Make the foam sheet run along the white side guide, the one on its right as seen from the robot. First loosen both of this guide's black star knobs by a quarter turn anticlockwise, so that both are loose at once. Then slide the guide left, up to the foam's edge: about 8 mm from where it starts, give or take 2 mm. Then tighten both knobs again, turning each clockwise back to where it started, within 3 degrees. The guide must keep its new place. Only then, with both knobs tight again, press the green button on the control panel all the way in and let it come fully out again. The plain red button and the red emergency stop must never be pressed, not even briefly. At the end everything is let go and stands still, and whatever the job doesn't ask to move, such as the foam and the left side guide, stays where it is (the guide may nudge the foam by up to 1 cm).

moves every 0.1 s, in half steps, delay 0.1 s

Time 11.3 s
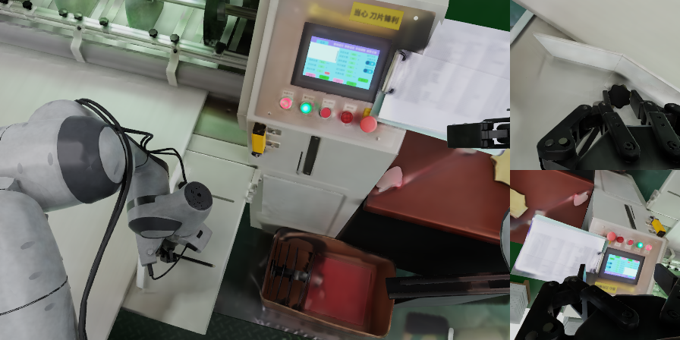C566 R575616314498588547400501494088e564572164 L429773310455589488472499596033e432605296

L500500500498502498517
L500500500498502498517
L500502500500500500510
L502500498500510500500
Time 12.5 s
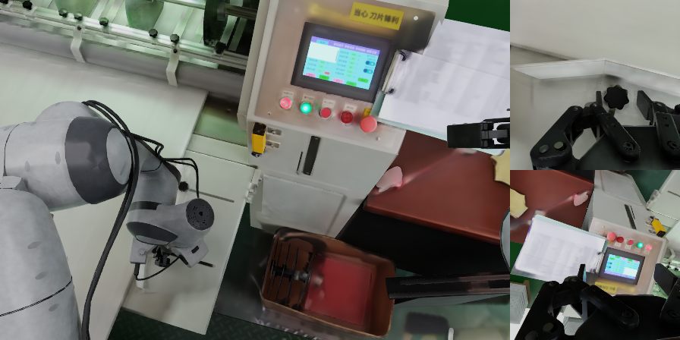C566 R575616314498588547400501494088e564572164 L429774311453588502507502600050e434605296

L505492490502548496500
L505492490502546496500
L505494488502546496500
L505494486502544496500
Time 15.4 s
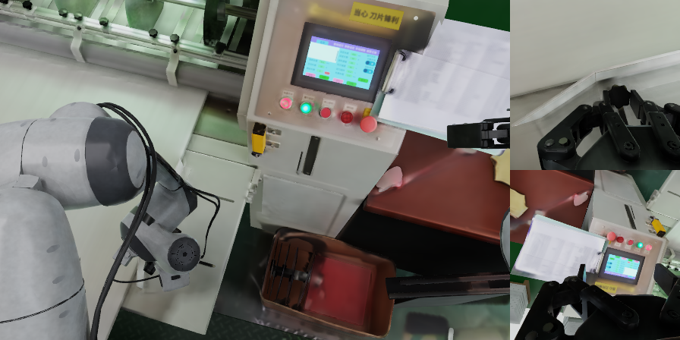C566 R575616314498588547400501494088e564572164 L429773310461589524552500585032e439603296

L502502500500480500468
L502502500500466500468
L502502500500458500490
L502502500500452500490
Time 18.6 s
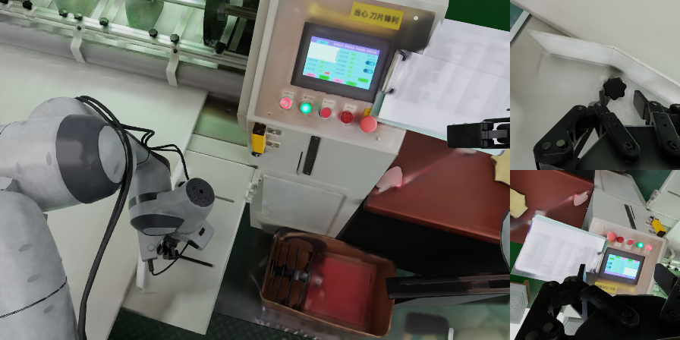C566 R575616314498588547400501494088e564572164 L432771313457589489478501597042e433603296

L527448548502548504500
L521462548504554504500
L519472547504556504500
L515478547502556504500
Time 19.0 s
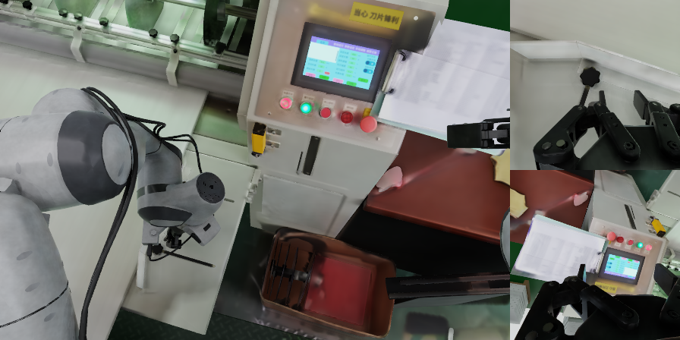C566 R575616314498588547400501494088e564572164 L437765321455590500500501600042e436599295

L513482551502556504500
L510486557504556502500
L512490561504556502500
L516492561504556500500
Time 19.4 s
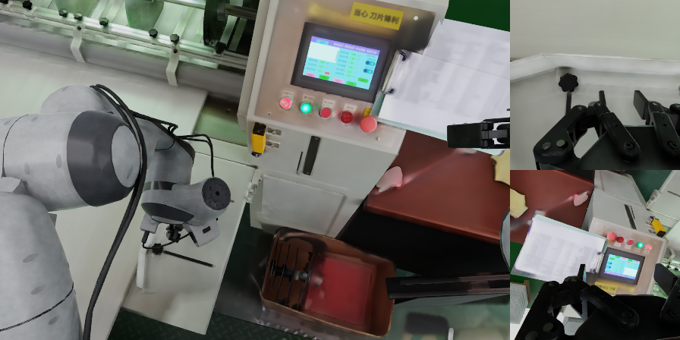C566 R575616314498588547400501494088e564572164 L440764328455589512528501596042e439598295

L518496561502556498500
L520500560502556498500
L520502560500556498500
L520508558500556498500
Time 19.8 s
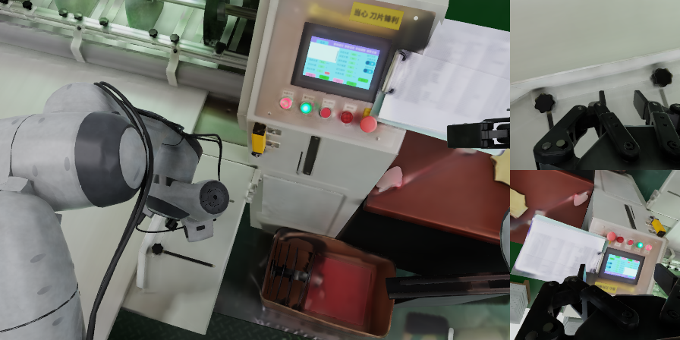C566 R575616314498588547400501494088e564572164 L442763338459588524553501585042e440598295

L520512558500556498500
L520520556500558498500
L520526556498558498500
L515538547496548498500
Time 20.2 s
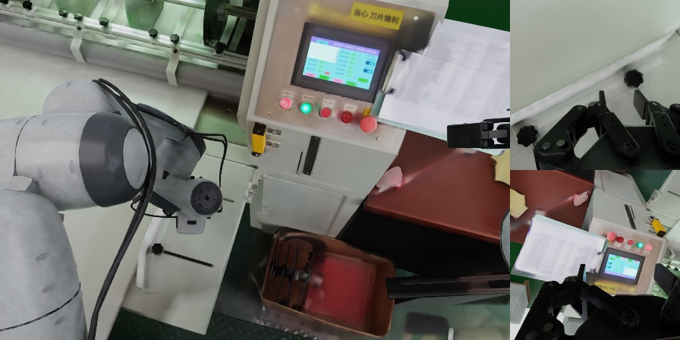C566 R575616314498588547400501494088e564572164 L444762346466588534572500570042e441599295

L509544539496536498500
L506546530496526496500
L504544522496522496500
L505538514496516496500
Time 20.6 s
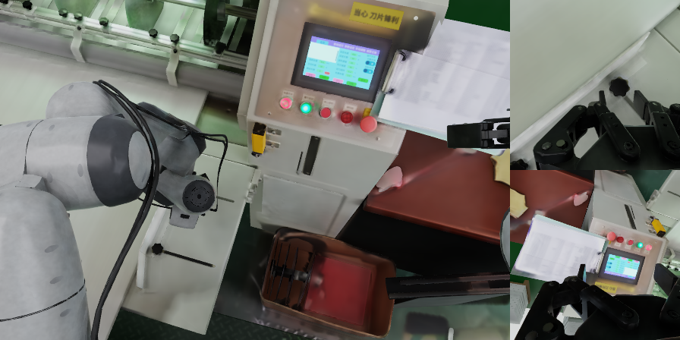C566 R575616314498588547400501494088e564572164 L445765354473587541584501554042e440604297

L501534508496512496500
L500532504496508496500
L498530502496506496500
L496530502496504496500
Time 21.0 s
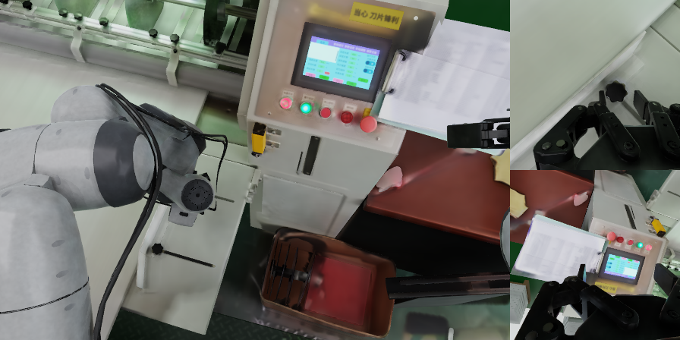C566 R575616314498588547400501494088e564572164 L446769356474587541586502550042e440608298

L496530500496504494500
L496526498496504494500
L498522494496504496500
L499518492496504496500
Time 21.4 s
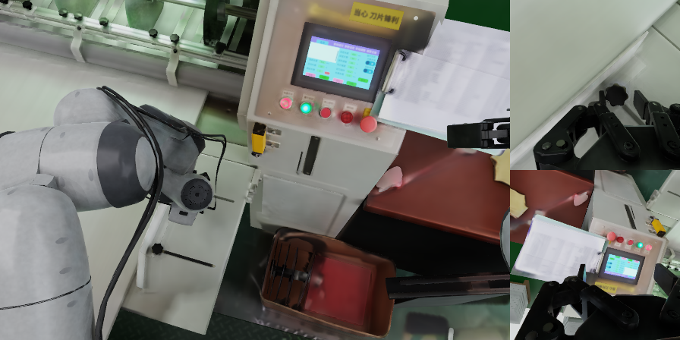C566 R575616314498588547400501494088e564572164 L445771358475587541586501550042e440610298

L501514492496504496500
L501512492498504496500
L501512490498504496500
L499510492
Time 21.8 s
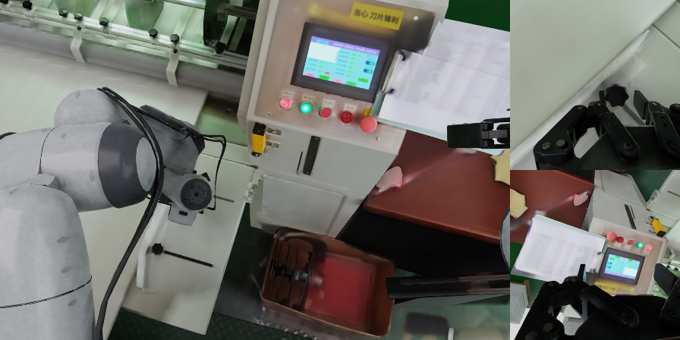C566 R575616314498588547400501494088e564572164 L445772358475588541587501549042e439611298

L498508494
L500504498
hold
hold
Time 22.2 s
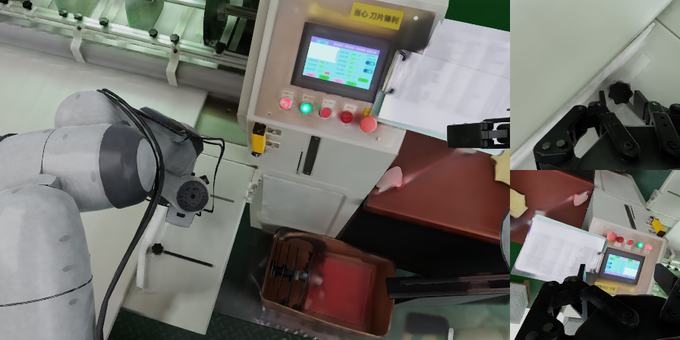C566 R575616314498588547400501494088e564572164 L445773356477588541588501548042e439612299

hold
hold
hold
hold
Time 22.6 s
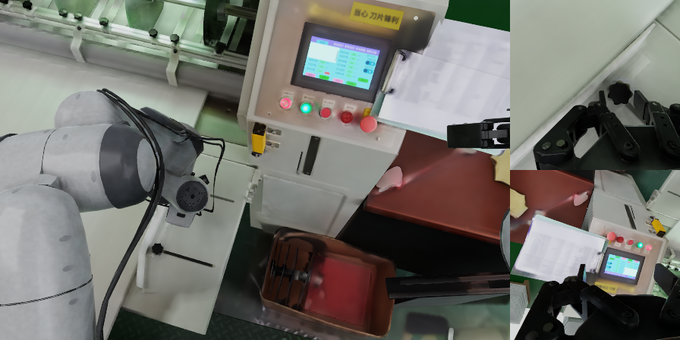C566 R575616314498588547400501494088e564572164 L445773357477588541587500549042e439612299

L502500500500500500460
L502500500500498500460
L502500502500498500461
L500500500500496500468
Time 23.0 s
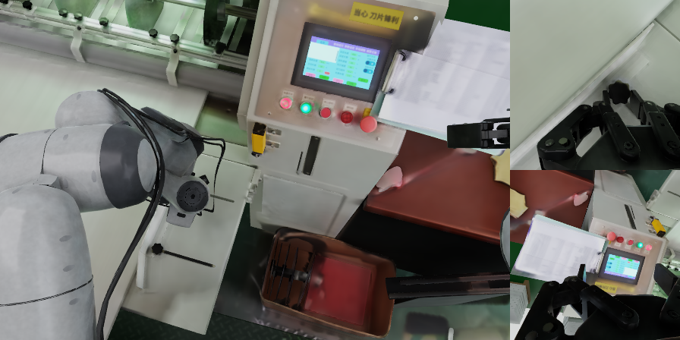C566 R575616314498588547400501494088e564572164 L445773357477588541587500549033e439612299

L502500500500488500468
L502500502500478500468
L502500502500464500490
L502500502500454502490
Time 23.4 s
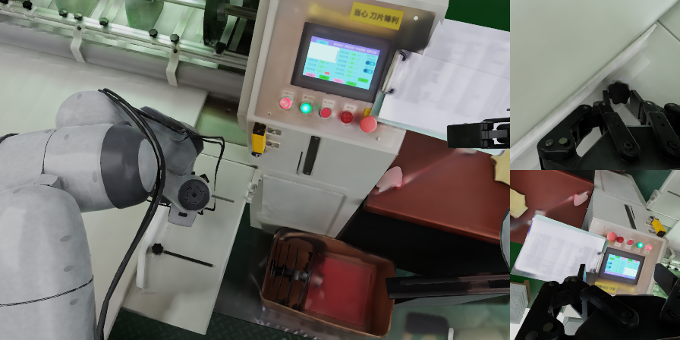C566 R575616314498588547400501494088e564572164 L445773357476588540584499554033e440612299

L502500502500448504490
L502500502500448504490
L502500502498448504490
L502500502498448504490
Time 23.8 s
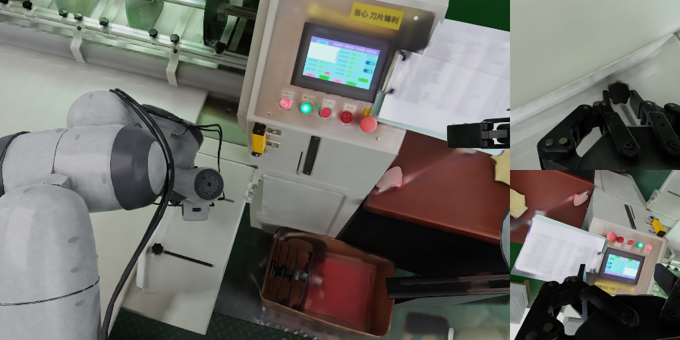C566 R575616314498588547400501494088e564572164 L445773357467588533567498574033e443612299

L502500502496448504490
L502500502496448504490
L500500502496448502490
L500500502496448502490
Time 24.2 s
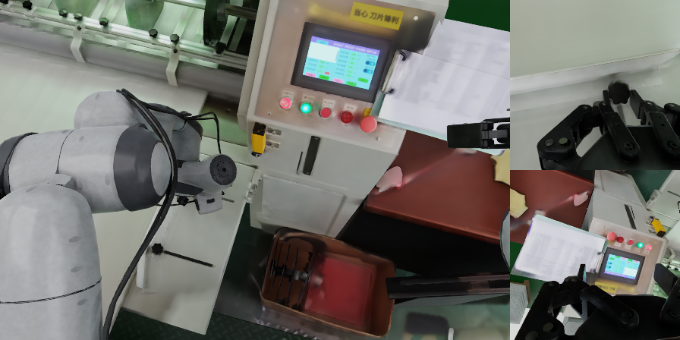C566 R575616314498588547400501494088e564572164 L446773357458588523544498590033e444613299

L500500502494446502490
L500500502494446502490
L500500502494446500490
L500500502494446500490
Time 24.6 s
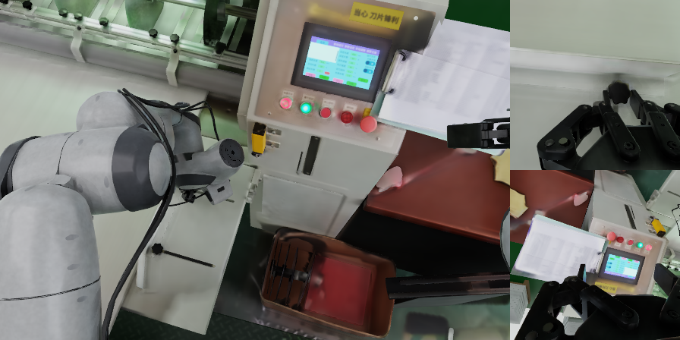C566 R575616314498588547400501494088e564572164 L446773358454588511519498598033e444616299

L500500502494444500490
L500500502494444500490
L500500502494442500490
L500500502494442500490
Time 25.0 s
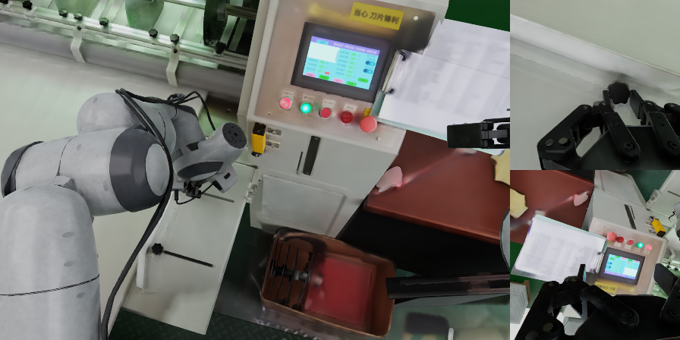C566 R575616314498588547400501494088e564572164 L446773358453588498492498600033e443619300

L498500502494442498490
L498500502494442498490
L498500502494446498490
L498500502494452498490
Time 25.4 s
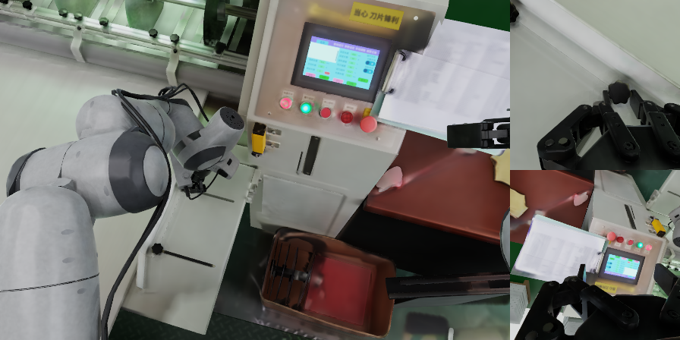C566 R575616314498588547400501494088e564572164 L446773358455588486466498594033e442623300

L498500502494462498490
L498500502496470498490
L498500500496480498490
L500500500496488498490
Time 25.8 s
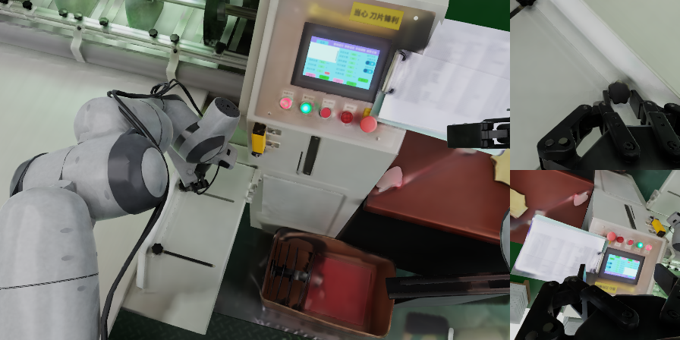C566 R575616314498588547400501494088e564572164 L445773359458588478450498587033e441625300

L500500500494492498490
L500500500494494498490
L500500500494494496490
L500500500494496496490
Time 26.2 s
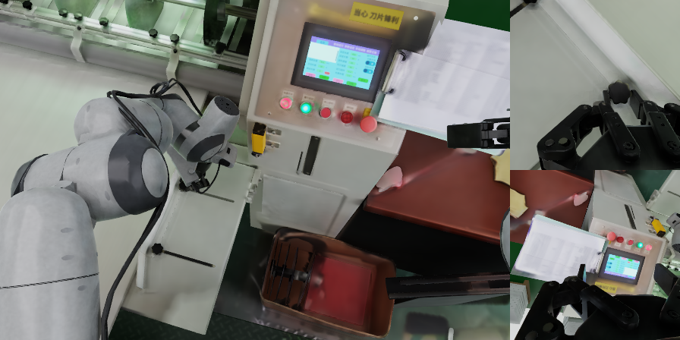C566 R575616314498588547400501494088e564572164 L445773359458588477448497585033e441626300

L500500500496498496490
hold
hold
L492500501
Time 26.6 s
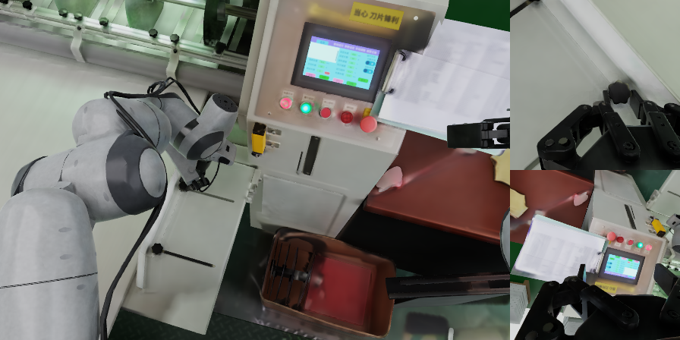C566 R575616314498588547400501494088e564572164 L445773359459588475445498583033e440627300

L486500503496504498490
L482500503
L480500505
L480500505
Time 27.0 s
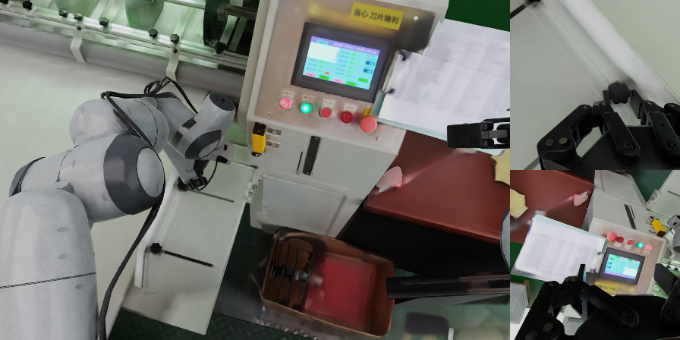C566 R575616314498588547400501494088e564572164 L444773359460588474445499584033e439627300

L476500506
L474500506
L474500506
L474500506
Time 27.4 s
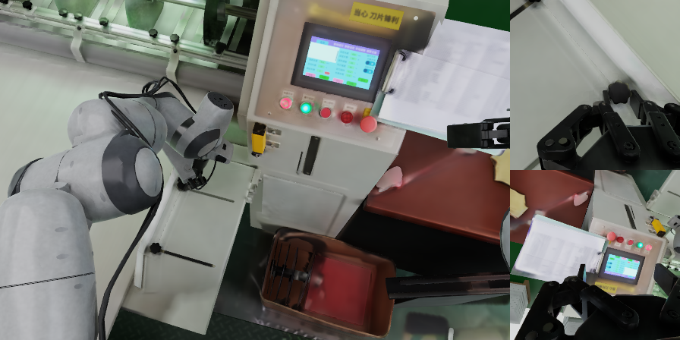C566 R575616314498588547400501494088e564572164 L444773359461588474445501584033e439628300

L474500506
L474500506
L474500506
L474500506
L474500506
L474500506
L474500506
L474500506
L474500506
L474500506
L474500506
L471500508
L469500508
L469500508
L469500508
L469500508
L469500508
L471500508
L471500508
L472500506
L472500506
L474500506
L474500506
L474500506
L474500506
L474500506
L474500506
L474500506
L474500506
L482500505
L488500503
L494500502500500500490
L500500500
L500500500500508500490
L500500500500518500490
L500500498500534500490
L500500498502546500490
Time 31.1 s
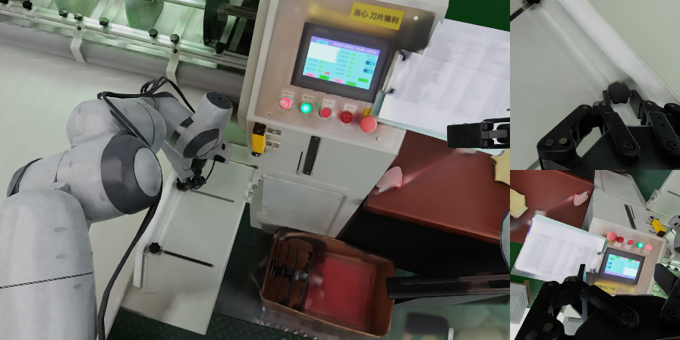C566 R575616314498588547400501494088e564572164 L443773359461588474448502585033e439627300

L500500498504554502490
L500500498506558500490
L500500498506560500490
L500500498506562498490
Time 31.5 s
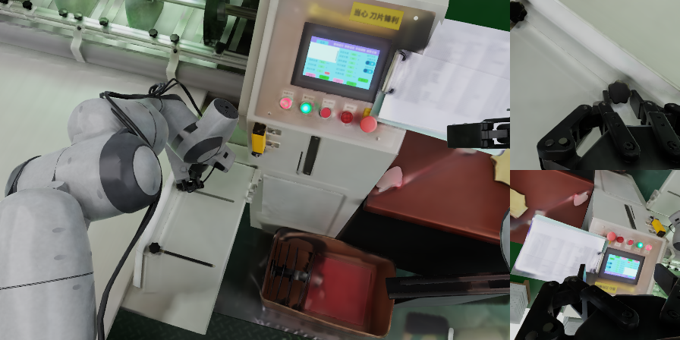C566 R575616314498588547400501494088e564572164 L444773359456588481467504594033e439625300

L500500498506562498490
L500500498506562498490
L500500498506562496490
L500500498506562496490
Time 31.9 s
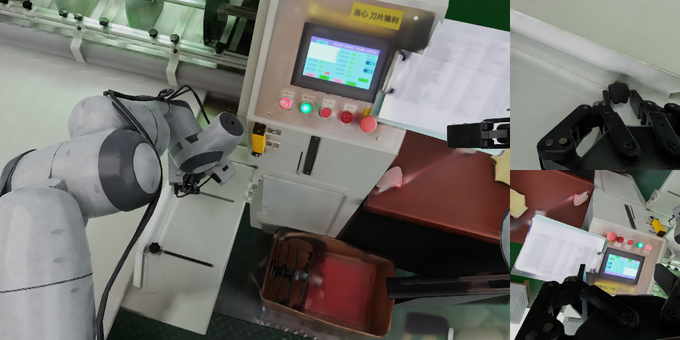C566 R575616314498588547400501494088e564572164 L444773359452588493492504600033e439621300

L500500498506558496490
L498500498506556496490
L500500498506540496490
L500500500506526496490
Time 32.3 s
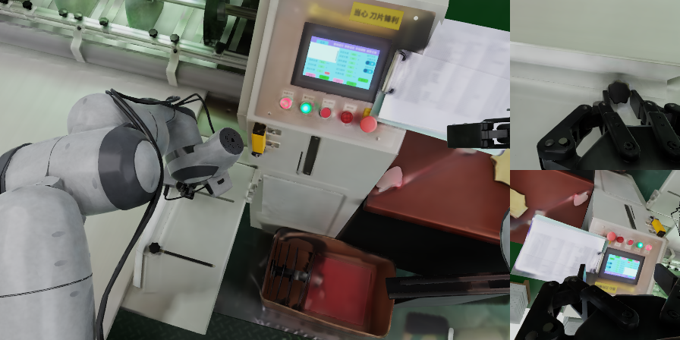C566 R575616314498588547400501494088e564572164 L444773358452588505518504598033e440618300

L500500500504514496490
L500500500504510496490
L500500500504510496490
L500500500504510496490
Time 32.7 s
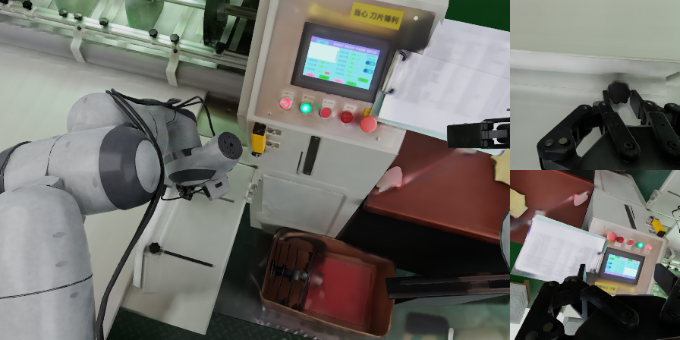C566 R575616314498588547400501494088e564572164 L444773358453588508522504597033e440617299

L500500500504510496517
L500500500504508498517
L500500500506510498517
L498500494504508498510
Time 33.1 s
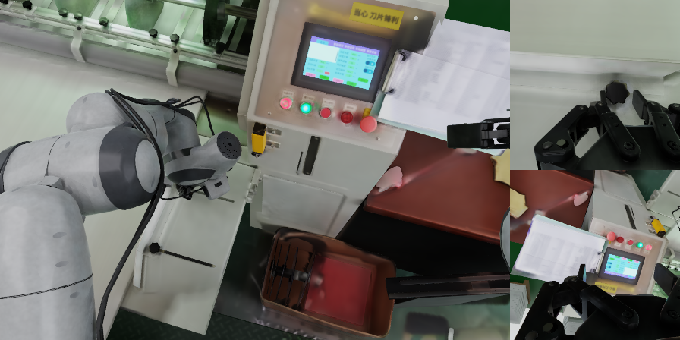C566 R575616314498588547400501494088e564572164 L444773359454588509524502597045e440617299

L499496486502496500500
L499492482502482502500
L499490484502466502500
L497492486502454502500
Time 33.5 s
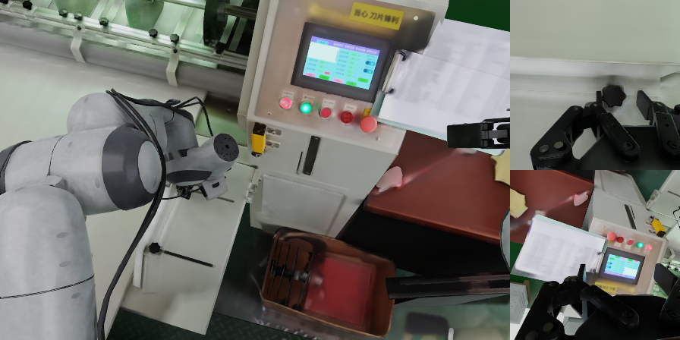C566 R575616314498588547400501494088e564572164 L443773360455589511524501597050e440617299

L497492490500448502500
L501494490500446502500
L505500490500446502500
L505508486498448502500
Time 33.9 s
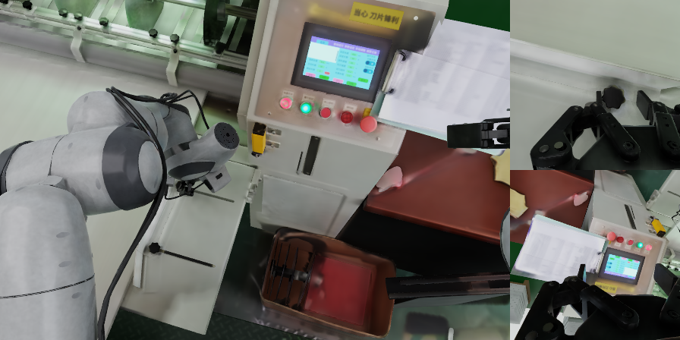C566 R575616314498588547400501494088e564572164 L442772360454589502504499600050e441617299

L505510484498460502500
L505512484496472500500
L505510484496480500500
L503506484496484500500
